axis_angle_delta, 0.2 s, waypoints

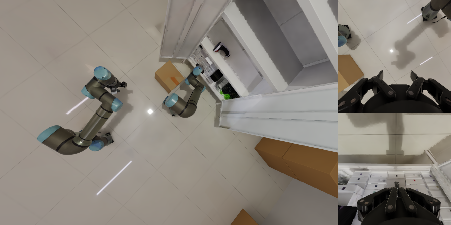R 352 -890 282, 24 -67 -71, 94 34 -1, 0. L 405 7 398, 0 0 -100, 24 97 0, 88. Camera 100 -156 1301, -8 -17 -98, -38 -90 19

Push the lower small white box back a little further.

right position: 0.1 -0.3 0.9; rotation: 0.96 0.28 0.01 3.4; gripper: 0.0
left position: 0.0 0.0 0.0
